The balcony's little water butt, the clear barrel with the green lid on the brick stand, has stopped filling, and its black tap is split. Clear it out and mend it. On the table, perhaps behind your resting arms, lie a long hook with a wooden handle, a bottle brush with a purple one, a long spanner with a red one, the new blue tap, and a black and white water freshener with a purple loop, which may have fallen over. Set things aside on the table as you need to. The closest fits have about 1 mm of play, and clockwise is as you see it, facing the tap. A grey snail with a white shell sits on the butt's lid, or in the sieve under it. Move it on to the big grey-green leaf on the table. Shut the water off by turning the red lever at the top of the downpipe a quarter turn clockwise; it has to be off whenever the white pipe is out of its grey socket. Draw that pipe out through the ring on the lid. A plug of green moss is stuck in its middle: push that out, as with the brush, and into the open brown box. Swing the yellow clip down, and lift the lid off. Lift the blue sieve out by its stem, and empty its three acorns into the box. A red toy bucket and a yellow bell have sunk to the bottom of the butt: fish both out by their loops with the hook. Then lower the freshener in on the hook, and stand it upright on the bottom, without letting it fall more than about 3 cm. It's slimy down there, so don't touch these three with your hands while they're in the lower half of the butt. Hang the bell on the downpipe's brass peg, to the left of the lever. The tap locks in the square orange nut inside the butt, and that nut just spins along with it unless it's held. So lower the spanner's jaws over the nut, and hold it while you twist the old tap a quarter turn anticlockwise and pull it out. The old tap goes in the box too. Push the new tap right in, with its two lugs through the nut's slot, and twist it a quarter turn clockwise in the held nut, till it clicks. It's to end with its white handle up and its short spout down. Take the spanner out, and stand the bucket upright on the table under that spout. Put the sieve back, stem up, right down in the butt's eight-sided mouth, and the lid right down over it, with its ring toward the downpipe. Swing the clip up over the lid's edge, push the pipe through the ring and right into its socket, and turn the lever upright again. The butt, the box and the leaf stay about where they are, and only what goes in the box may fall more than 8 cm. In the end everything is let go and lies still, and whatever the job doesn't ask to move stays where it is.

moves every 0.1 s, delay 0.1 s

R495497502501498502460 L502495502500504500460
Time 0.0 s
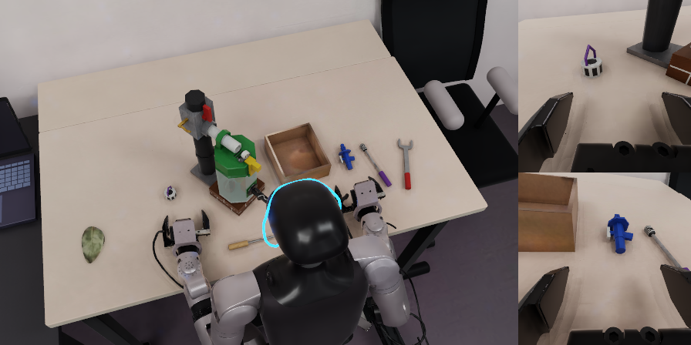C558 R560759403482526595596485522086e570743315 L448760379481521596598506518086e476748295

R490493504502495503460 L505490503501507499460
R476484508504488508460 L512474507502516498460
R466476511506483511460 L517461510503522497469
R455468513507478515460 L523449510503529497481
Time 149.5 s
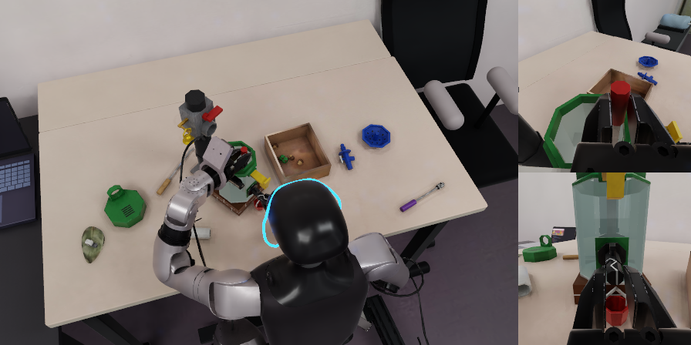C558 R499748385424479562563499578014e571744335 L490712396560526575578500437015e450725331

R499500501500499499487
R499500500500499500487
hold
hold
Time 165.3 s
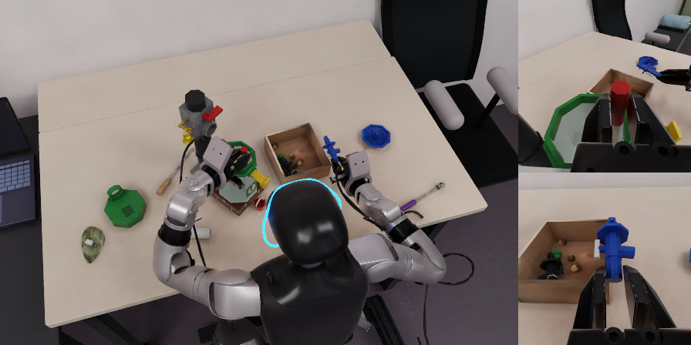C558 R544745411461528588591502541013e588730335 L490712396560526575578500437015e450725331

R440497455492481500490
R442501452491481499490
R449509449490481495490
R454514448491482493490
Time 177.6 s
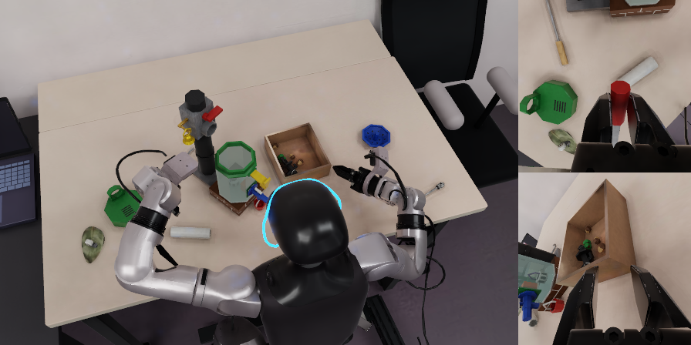C558 R551752412441540570571566523028e581736339 L447731370506597524575511434015e442692319

R558506549513526464500 L462554464473501519490
R553506543511525465500 L463549464475503519490
R549504537510524466500 L464544465476505518490
R540503527508520471500 L472537474482506514490
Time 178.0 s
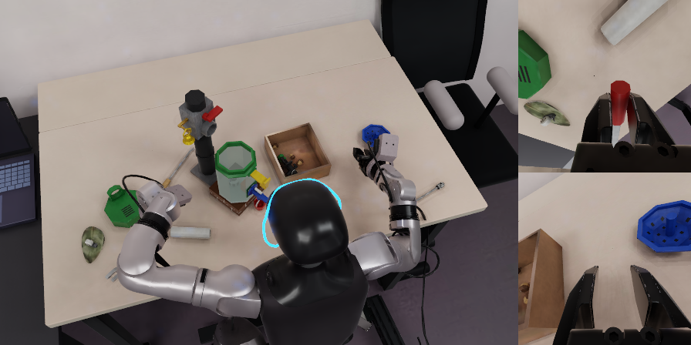C558 R568754428481543588595530506028e579736344 L435750357486599490571503430015e441696320

R533501520507517476500 L478533481487505511490
R524500512505512483500 L486526492494503507490
R517498508503508488500 L491521499499501504490
R511497504502504493500 L494514502
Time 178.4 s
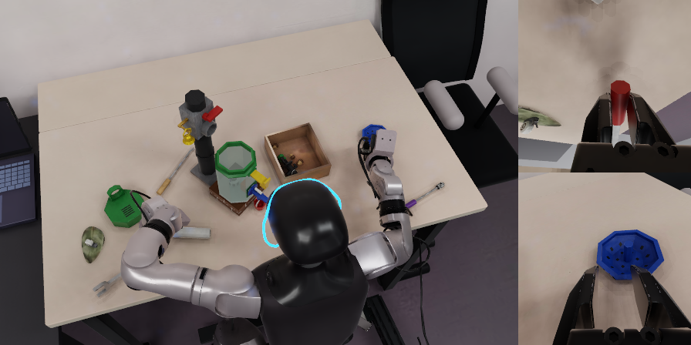C558 R577755434507539592599506490028e576736348 L430762350475594476567498426015e441701322

R507497503501502496500 L497511502
R505496502501501497500 L499505504
R505496501 L499501503
R505496501 L498499503501499500520
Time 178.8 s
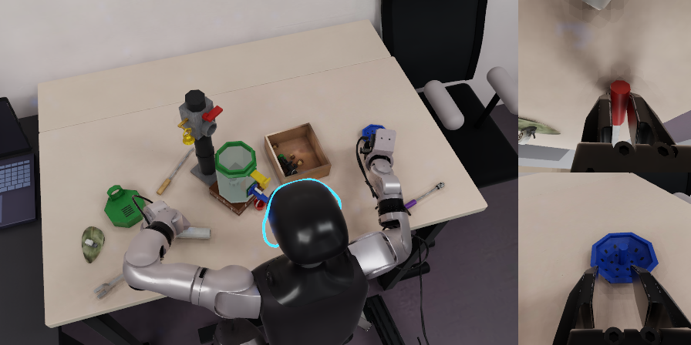C558 R578756435510538592599503488028e575736349 L429766350474593476566500425015e442703323

R505496501 L498499503501499500520
R505496501 L498499502501499500515
R505496501 L499499502
R505496501 L499499502
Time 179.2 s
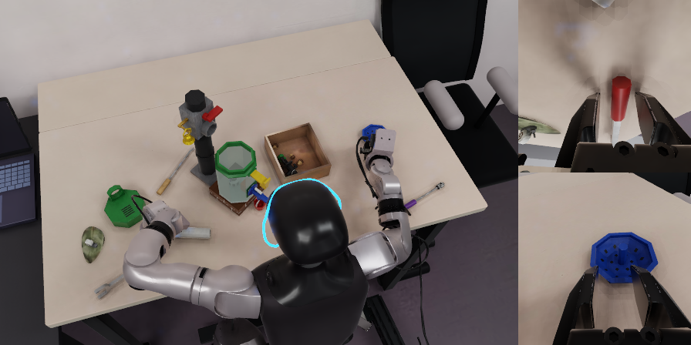C558 R578756435510538592599503488028e575736349 L428766350474593476567500426033e442703323

R504497501 L499499502
R503497501 L499499502
R502498501 L500491503
R502498501 L502484504
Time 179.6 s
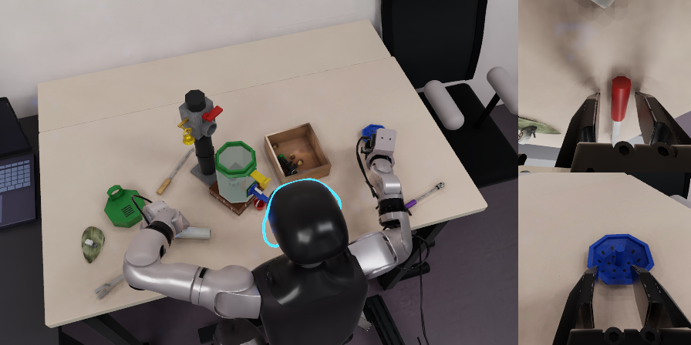C558 R579755435511538592599501488028e575736349 L428766350474594476567500426033e442703323

R502498500 L504471505
R501498500 L505464504
R501498501 L501469507501505501525
R501498501 L497479509502509501525
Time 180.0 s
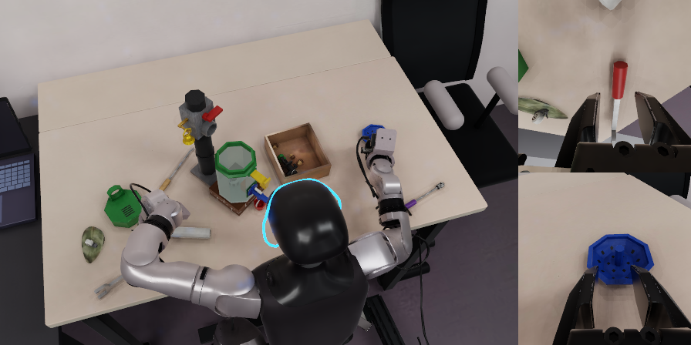C558 R579755435511538592599501488028e575736349 L430756352475594478567500426039e442698323

R501498501 L489489518504524501512
R501498500 L482492528507536502500
R501498500 L477494534509544506500
R501498500 L476493536510548508500
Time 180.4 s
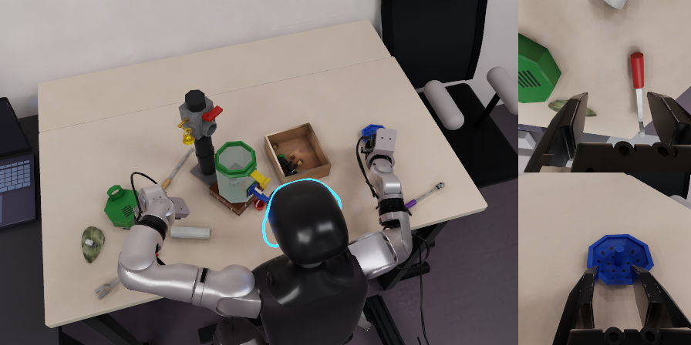C558 R579755435511538592599501488028e575736349 L427752358470595491542505410057e441696320

R501498500 L477492535509549512500
R501498501 L478492534507549516500
L478492532505547520500
L477493529504545522500
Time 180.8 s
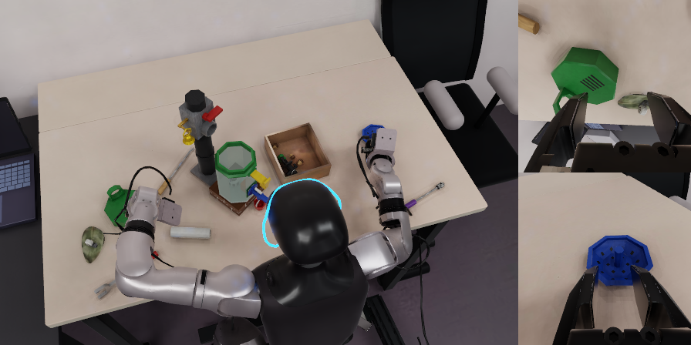C558 R579755435511538592599501488028e576736349 L419750371460589522484517403057e441695317

L479493526503540522500
L481493525501536522500
L483494520500529519500
L484493517500523517500
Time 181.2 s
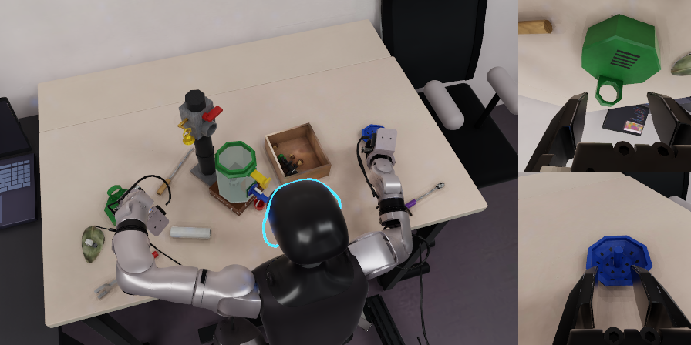C558 R579755435511538592599501487028e576736349 L413748381457577547437511423057e441696319

L487494511500515512500
L491495508500510508500
L494496504500504504500
L496497502
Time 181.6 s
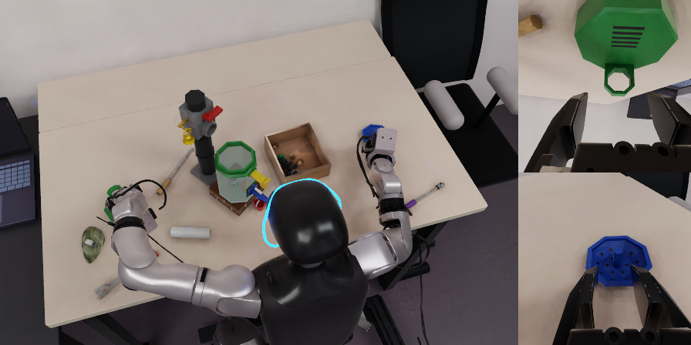C558 R579755435511538592599501487028e576736349 L410747384457572554423502436057e441696321

L497498501
L497497501
L498497501
L498498501
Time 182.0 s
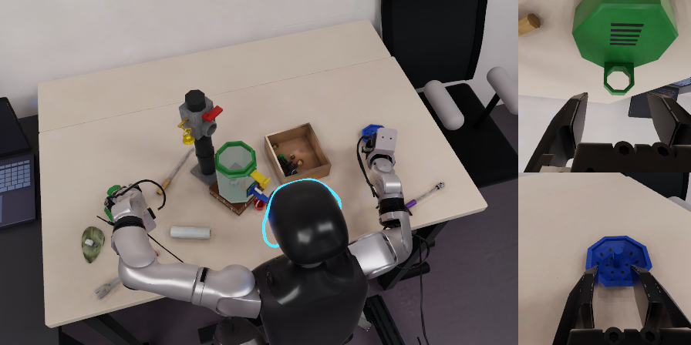C558 R579755435511538592599501487028e576736349 L409747385457572555422501437057e441696321

L498498501
L498498501
L498497501
L498497501
L498498501
L498498501
L498497501
L498498501
L498498501
L498498501
L498498501
L498498501
L497497500
L498498500
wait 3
R501502503 L498501502
R503504506 L497503503
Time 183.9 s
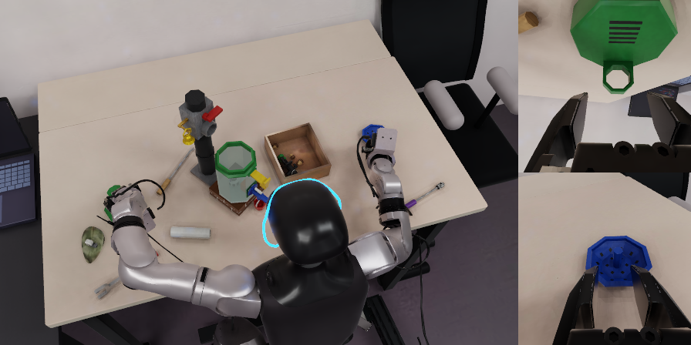C558 R579755436512537592599501487028e575736349 L409746385456571555422501437057e442697322

R506509512 L492510507500501501500
R507513515 L488516509
R507514515 L485516510
R506513513500499499500 L484513507
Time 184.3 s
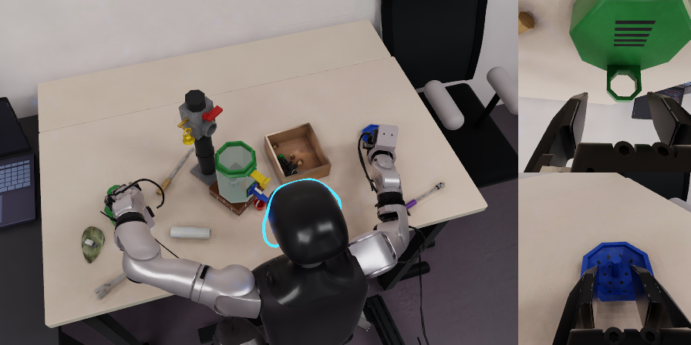C558 R581757440511537592599502487028e574734353 L407750388458571556421501439057e443699326

R504511511 L487511504
R502509510 L489509502
R501507507 L491506500
R500506504 L493505499
